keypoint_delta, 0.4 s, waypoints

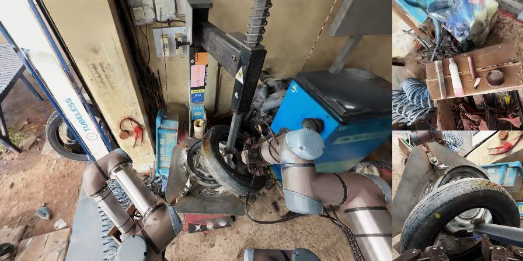R 204 573 386, -19 87 45, -17 -48 86, 52. L -383 1268 458, -22 92 31, 67 38 -64, 69. Camera 1627, 0 72 69, 100 0 0

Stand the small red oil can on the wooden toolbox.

done
